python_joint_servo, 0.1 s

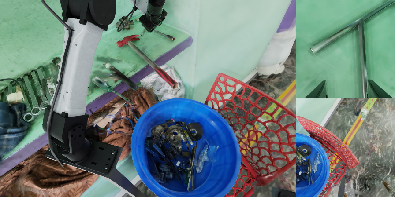R joints -13 77 99 -84 -7 -11, 276 -325 307, 47 1 -88, -1 -100 -2, 98. L joints -11 139 115 -37 -27 -65, 579 247 49, 51 37 -78, 80 -53 27, 38. Camera -81 -4 410, 56 30 -77, 30 -94 -15
right.servo_j([-0.228, 1.348, 1.725, -1.467, -0.116, -0.186])
right.gripper.move(0.098)
left.servo_j([-0.186, 2.423, 2.004, -0.648, -0.478, -1.139])
left.gripper.move(0.038)

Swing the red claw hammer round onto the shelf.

left.servo_j([-0.228, 2.217, 1.760, -0.577, -0.519, -1.134])
left.gripper.move(0.039)
